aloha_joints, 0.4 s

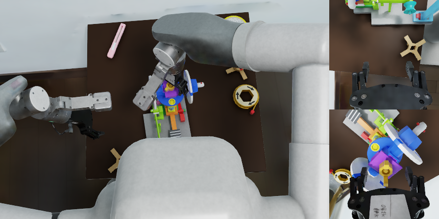R joints 102 5 -133 -81 32 9 50, 403 -4 213, -1 3 -100, 62 78 1, 69. L joints -56 73 89 -111 -29 21 -41, 308 201 193, 7 -49 -87, -99 -13 -1, 67. Camera 10 23 1291, 28 -1 -96, -3 -100 0
[-0.969, 1.280, 1.545, -1.930, -0.500, 0.373, -0.724, 0.96, 1.774, 0.079, -2.320, -1.406, 0.550, 0.158, 0.872, 0.99]

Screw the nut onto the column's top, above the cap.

[-0.969, 1.280, 1.545, -1.930, -0.500, 0.373, -0.724, 0.98, 1.716, 0.107, -2.273, -1.396, 0.398, 0.093, 0.903, 0.94]
